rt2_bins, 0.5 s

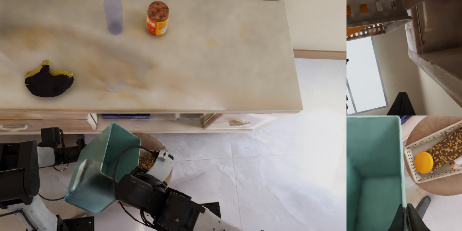R 162 -33 458, 46 26 -85, -47 -74 -48, 3. L 263 78 250, 11 -97 -23, 98 7 16, 0. Camera 129 -26 1211, 25 -16 -96, -9 -99 14

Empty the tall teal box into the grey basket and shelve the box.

0 131 80 125 106 123 133 255 128 128 128 128 128 128 255
